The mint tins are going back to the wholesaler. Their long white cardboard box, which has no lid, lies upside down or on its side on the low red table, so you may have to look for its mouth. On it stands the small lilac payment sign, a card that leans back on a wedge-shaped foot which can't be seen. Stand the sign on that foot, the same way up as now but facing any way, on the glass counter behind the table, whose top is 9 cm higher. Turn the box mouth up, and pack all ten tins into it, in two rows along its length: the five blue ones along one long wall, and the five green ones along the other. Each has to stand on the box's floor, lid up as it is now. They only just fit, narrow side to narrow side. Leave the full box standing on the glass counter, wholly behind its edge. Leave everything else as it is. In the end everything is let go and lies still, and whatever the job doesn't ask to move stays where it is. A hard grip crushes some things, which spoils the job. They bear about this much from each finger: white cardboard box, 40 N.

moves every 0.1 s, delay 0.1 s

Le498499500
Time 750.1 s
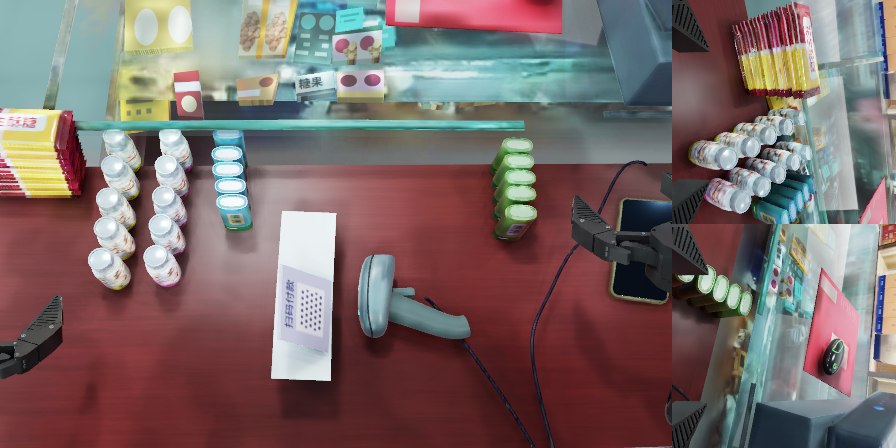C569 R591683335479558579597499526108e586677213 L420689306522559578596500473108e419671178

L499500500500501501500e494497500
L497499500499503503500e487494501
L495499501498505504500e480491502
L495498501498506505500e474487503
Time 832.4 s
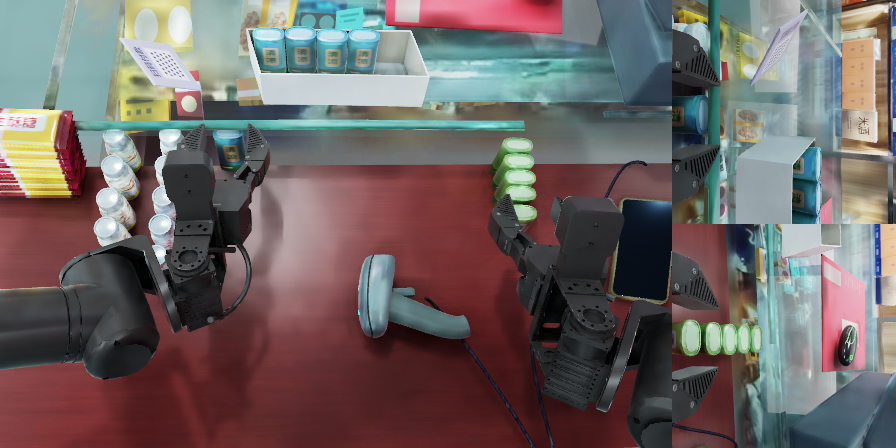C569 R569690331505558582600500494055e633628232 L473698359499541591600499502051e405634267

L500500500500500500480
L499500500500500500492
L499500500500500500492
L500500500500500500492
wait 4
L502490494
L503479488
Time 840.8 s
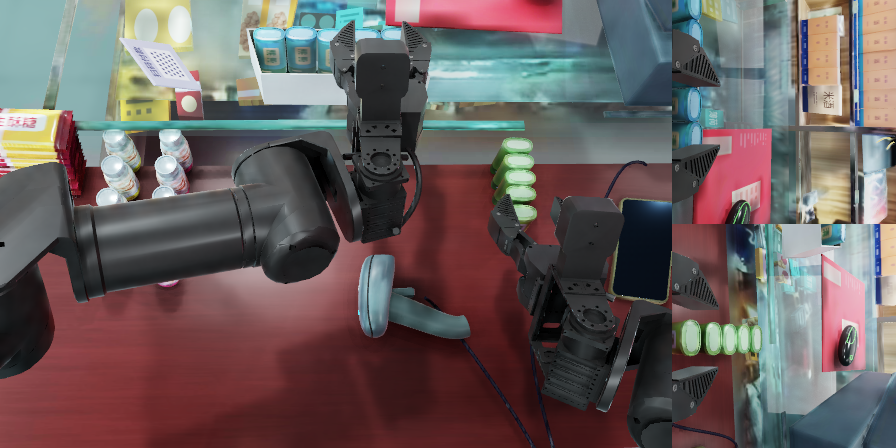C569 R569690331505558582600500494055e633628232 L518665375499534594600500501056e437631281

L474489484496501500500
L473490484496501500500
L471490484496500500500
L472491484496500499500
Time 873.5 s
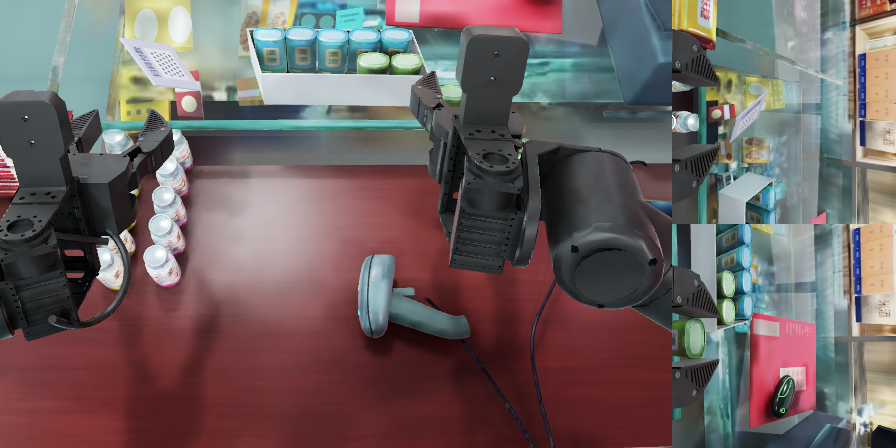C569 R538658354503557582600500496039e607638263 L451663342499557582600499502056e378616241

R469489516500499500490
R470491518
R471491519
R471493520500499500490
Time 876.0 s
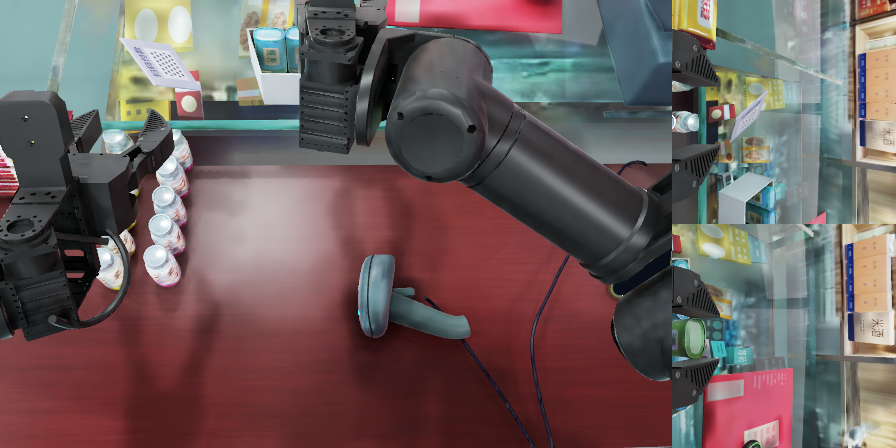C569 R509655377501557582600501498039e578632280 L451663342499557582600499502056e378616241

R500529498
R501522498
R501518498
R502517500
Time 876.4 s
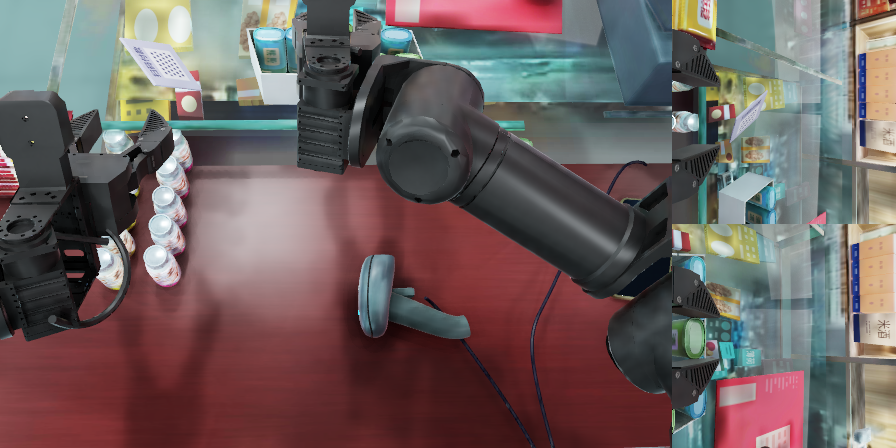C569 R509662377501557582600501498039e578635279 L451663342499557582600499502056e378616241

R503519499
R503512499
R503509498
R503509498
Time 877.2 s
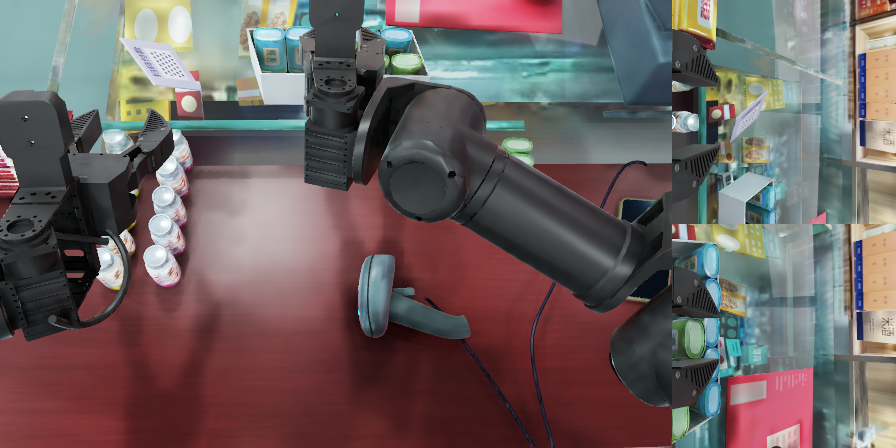C569 R511670376502557582600501498039e580638277 L451663342499557582600499502056e378616241

R503507497
R501505498
R500502499
hold
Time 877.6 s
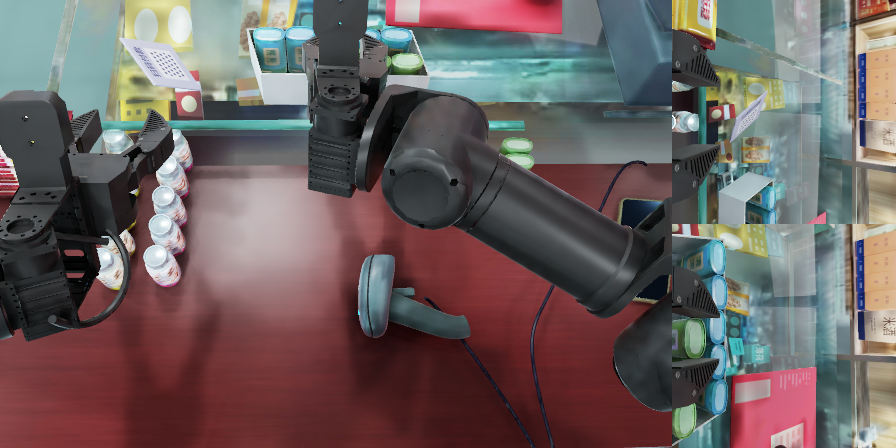C569 R511672375501557582600500498039e581639276 L451663342499557582600499502056e378616241

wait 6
R501500500500499500517
R501500500500499500517
R501500500500500500514
R499500500500500500506
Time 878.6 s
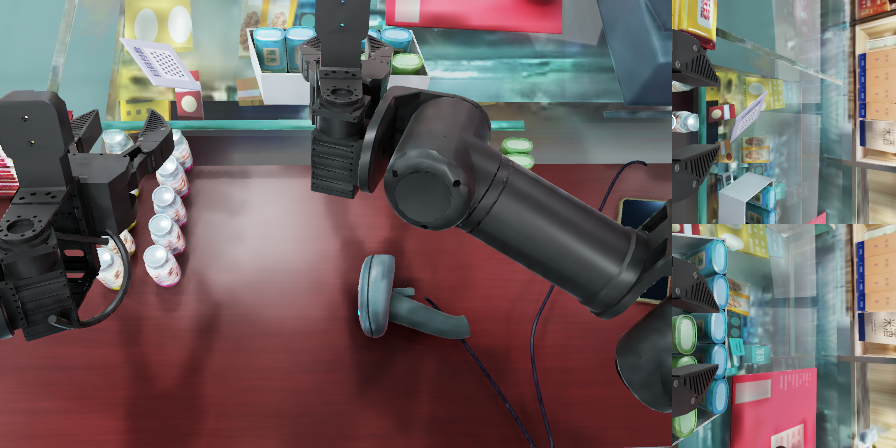C569 R512672375501557582600500498054e581639276 L451663342499557582600499502056e378616241

hold
hold
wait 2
R506493493
R512486486
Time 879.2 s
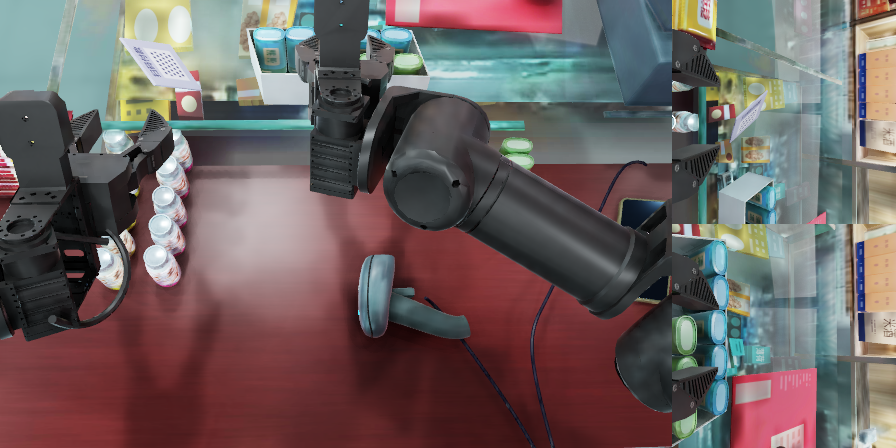C569 R512671374501557582600500499055e583639275 L451663342499557582600499502056e378616241

R521485483
R526487483
R531493483
R531496484500501500500
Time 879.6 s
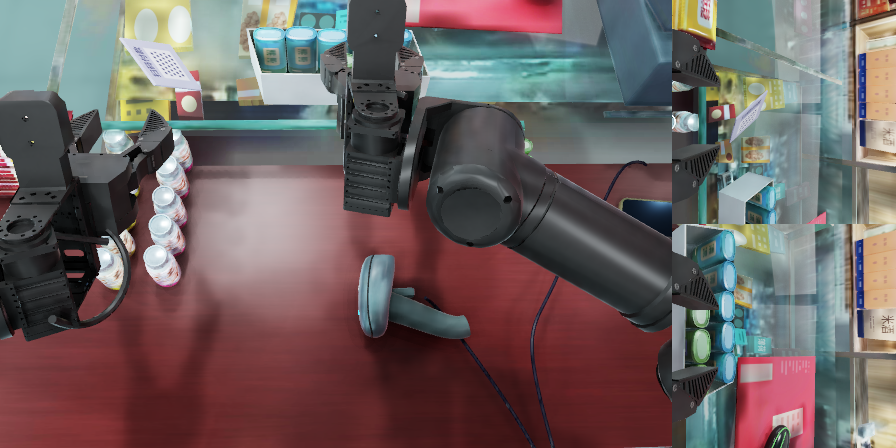C569 R521666367501557582600500499055e593639272 L451663342499557582600499502056e378616241

R532499484
R532500485500501500500
R533502485
R533504486500501500500
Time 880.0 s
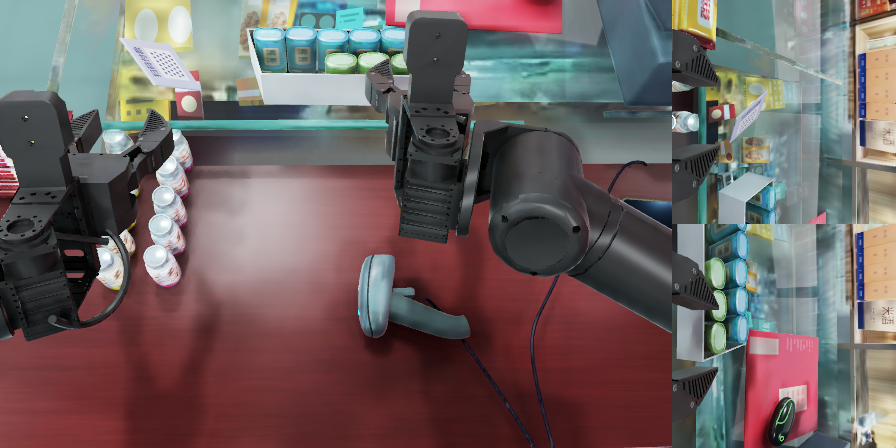C569 R534666361502557582600500497055e604638265 L451663342499557582600499502056e378616241

R532506486
R532508487500502500500
R532510487
R532511487
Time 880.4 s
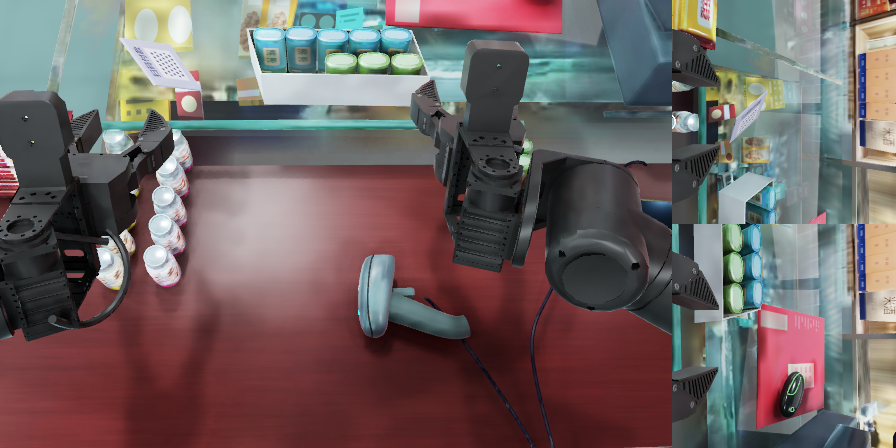C569 R547669355503557582600500496055e615636256 L451663342499557582600499502056e378616241

R533512488
R532514489e520497474
R530518490500502500500e517499475
R529521490
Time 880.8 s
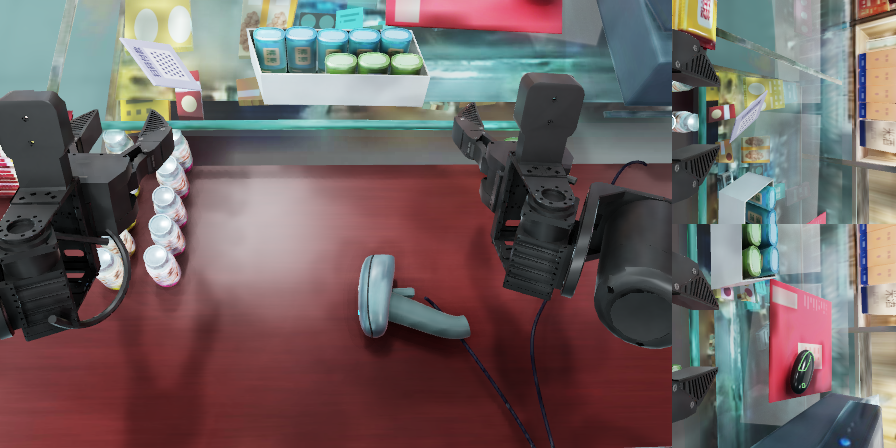C569 R560675351504557582600500494055e623634247 L451663342499557582600499502056e378616241

R517514493
R514515495
R511517497
R514520496
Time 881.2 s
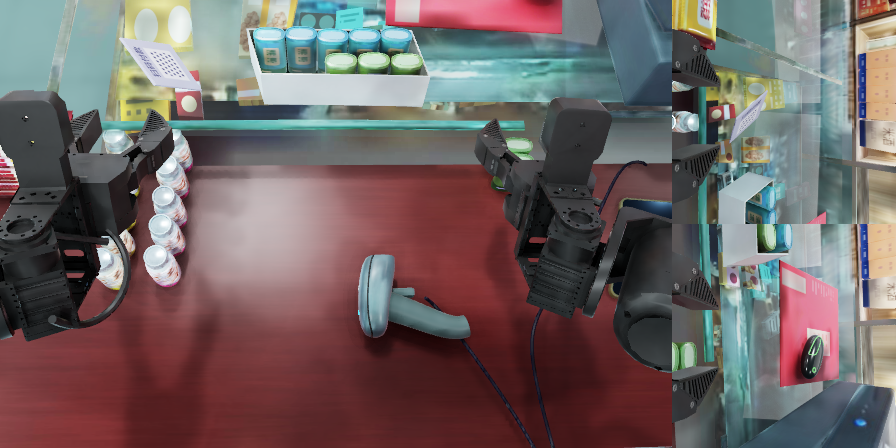C569 R566680350504556582600501494055e626633242 L451663342499557582600499502056e378616241

R509512497
R506510499
R504511500
R504513499
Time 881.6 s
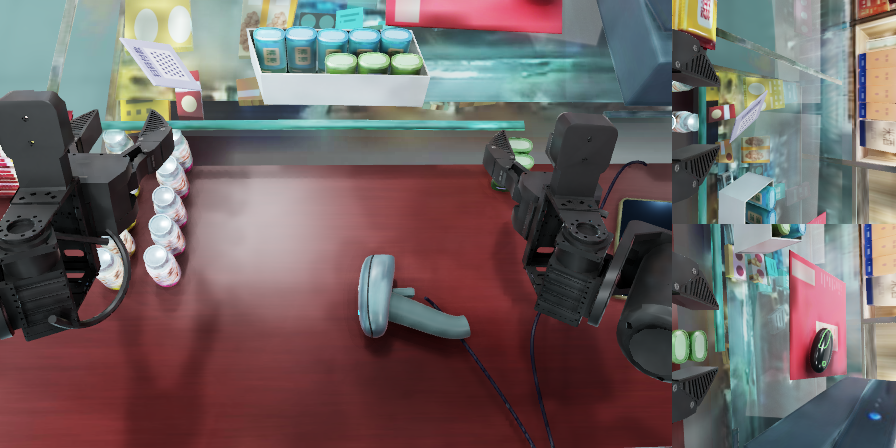C569 R569685349505557582600500494055e627633240 L451663342499557582600499502056e378616241

R503510499
R502508500
R502508500
R502509500
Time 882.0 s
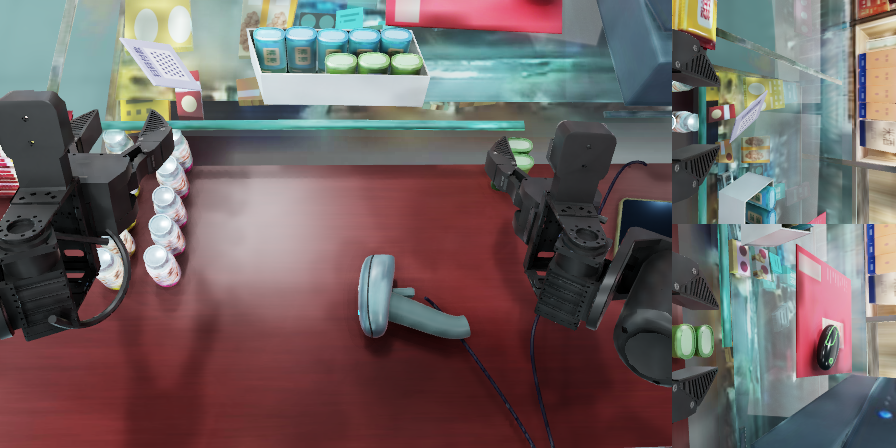C569 R570688349505557582600500494055e627634239 L451663342499557582600499502056e378616241

R502508500
R501505499
R500502499
hold
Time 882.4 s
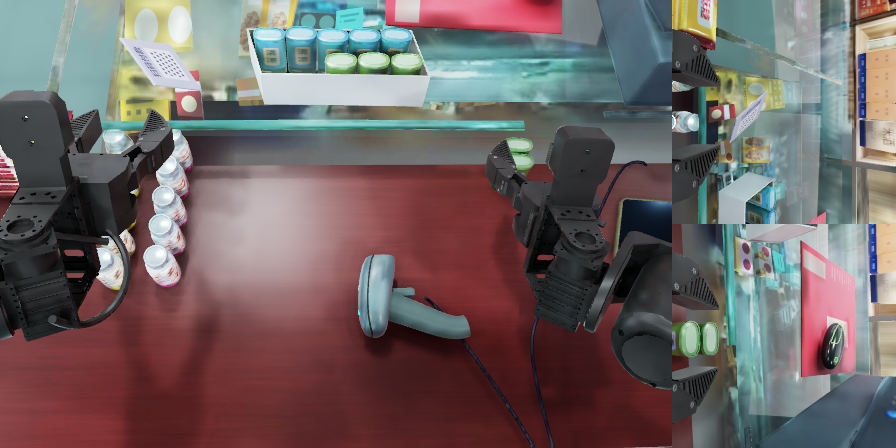C569 R570690349505557582600500494055e627635239 L451663342499557582600499502056e378616241

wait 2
R500506502
R501511504
R501513504
R501507502
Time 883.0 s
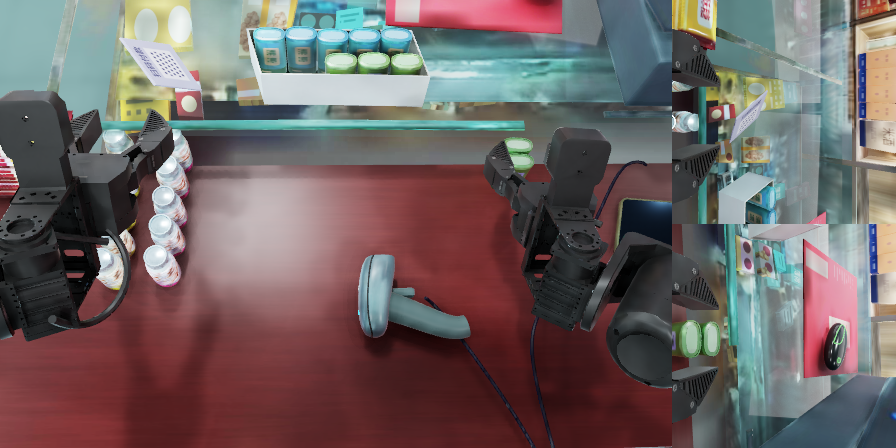C569 R570693350505557582600500494055e626636240 L451663342499557582600499502056e378616241

R500505502
R500506503
R500508503
R501508503
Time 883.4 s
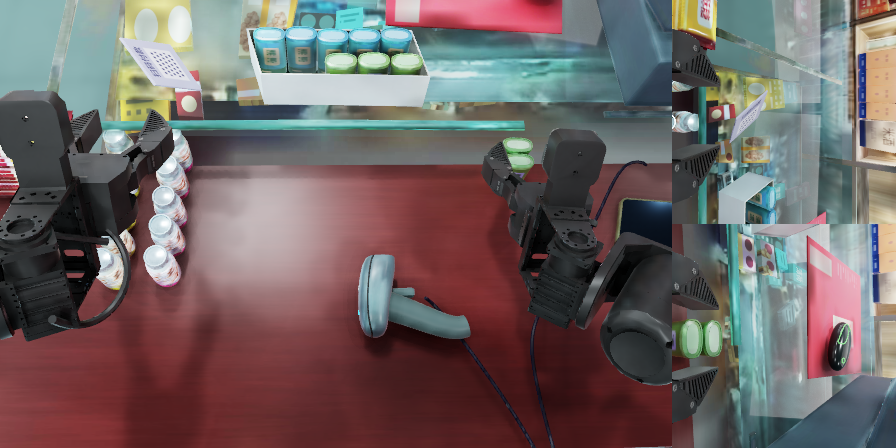C569 R570696351505557582600500494055e625637240 L451663342499557582600499502056e378616241

R501507503
R501505501
R500502500500500500474
R500501500500500500474
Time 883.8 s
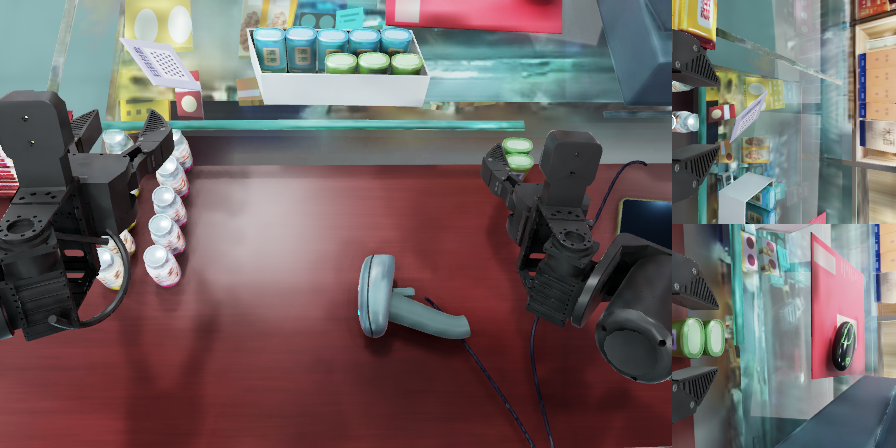C569 R570697352505557582600500494050e625638240 L451663342499557582600499502056e378616241

R500500500500500500481
R500500500500500500491
R500500500500500500491
R500500500500500500491
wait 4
R498488498
R496477497
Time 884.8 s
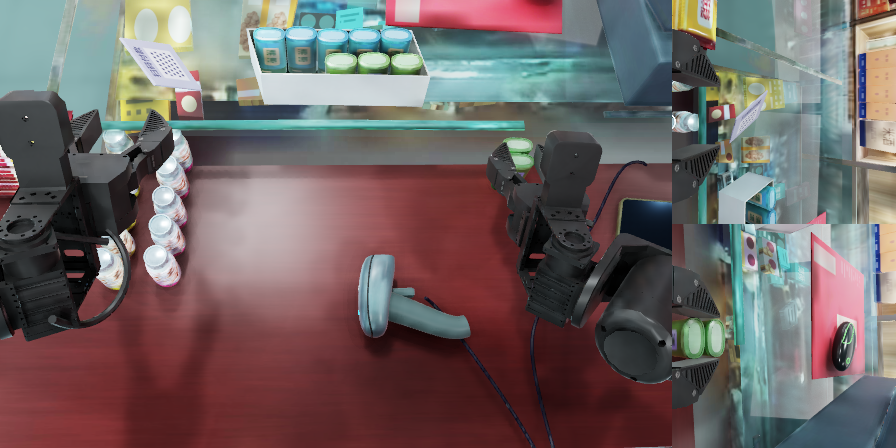C569 R570697351505558581600500494039e625638241 L451663342499557582600499502056e378616241

R489459498
R484449499
R474446502
R468448504
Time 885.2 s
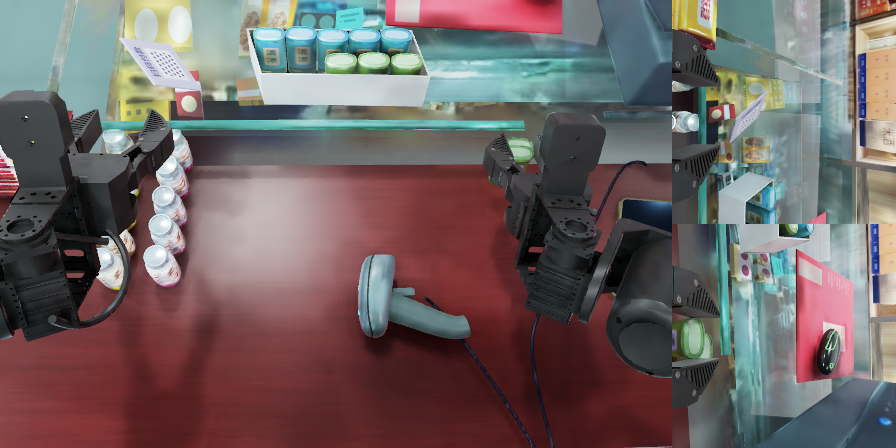C569 R565682349506558581600499493039e624635244 L451663342499557582600499502056e378616241

R464456506502498501490
R465463508502498501490
R469471508e479510522
R470474509e478509521
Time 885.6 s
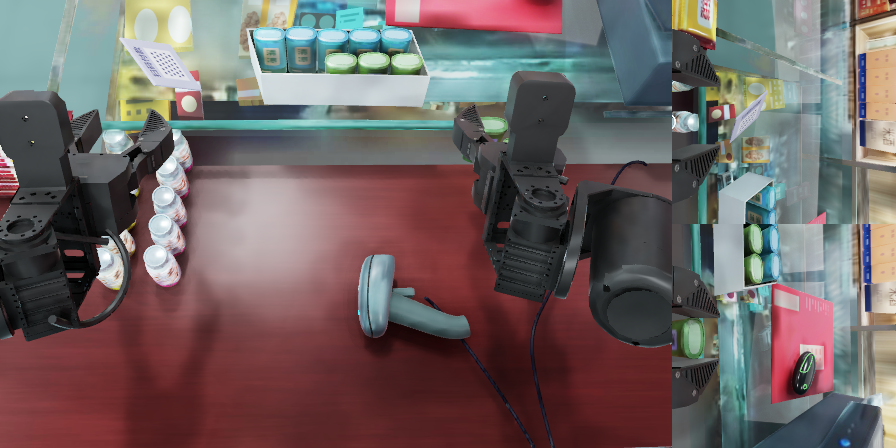C569 R551668351505558581600499495039e618636252 L451663342499557582600499502056e378616241

R470477509501499501490
R469478509
R469481510
R468483510
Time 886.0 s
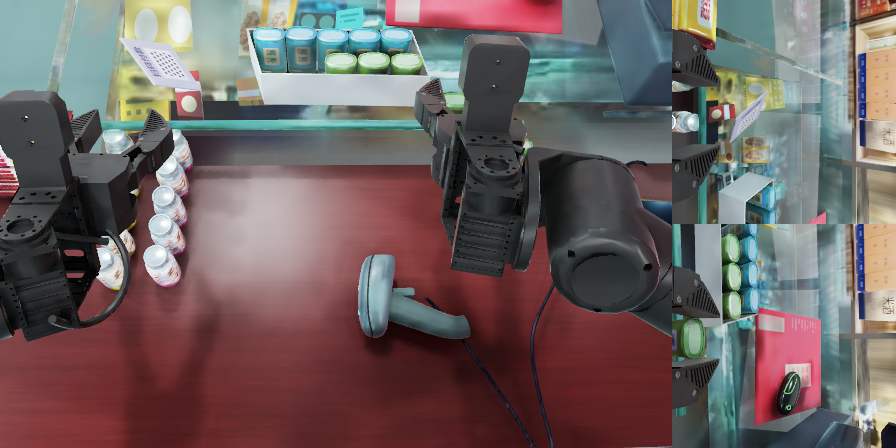C569 R539661354504558582600500495039e608639261 L451663342499557582600499502056e378616241

R468484511501499500490
R467485512
R469487513501499500490
R468487514
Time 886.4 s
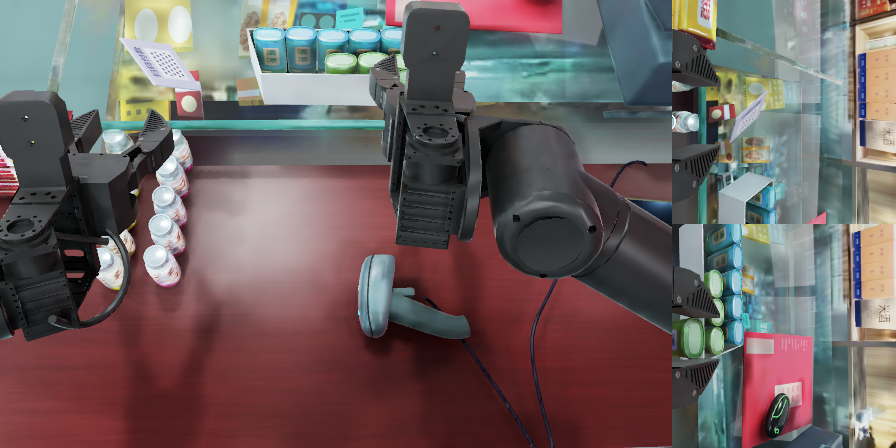C569 R527657359503557582600500497039e597639270 L451663342499557582600499502056e378616241

R469489515501499500490
R469490516
R470492517
R470493518500499500490
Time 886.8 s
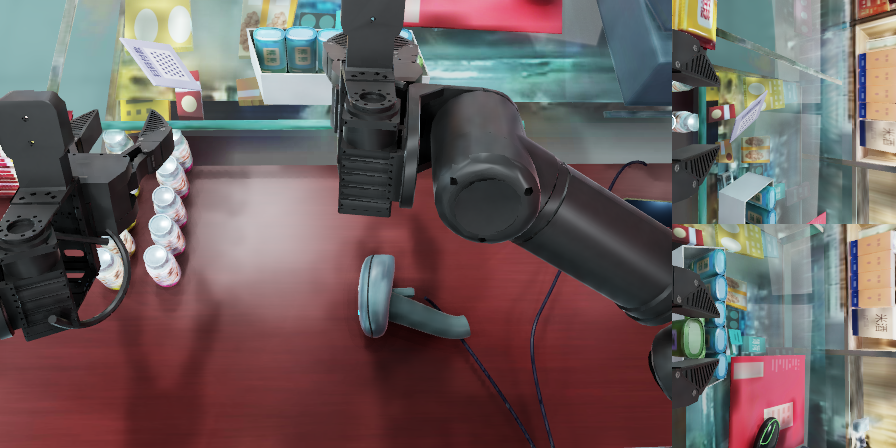C569 R514654365502557582600500497039e585637276 L451663342499557582600499502056e378616241

R473495518
R479495517
R483496514
R491497508
